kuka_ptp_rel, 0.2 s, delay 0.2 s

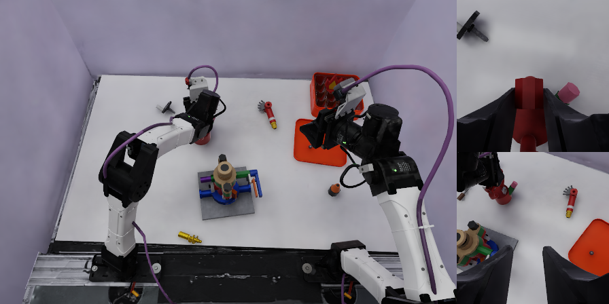R joints 7 55 66 -32 -25 0, 285 -193 338, 79 53 -32, 51 -85 -14, 31. L joints -30 118 83 -4 -35 -26, 501 116 105, 84 19 -52, 23 -97 0, 26. Camera -166 15 965, 51 0 -86, 0 -100 0

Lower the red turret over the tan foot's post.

R: GRIP(31.0)
L: PTP_REL {A1 0.00, A2 -1.44, A3 3.38, A4 -4.75, A5 0.02, A6 0.00}
L: GRIP(0.0)
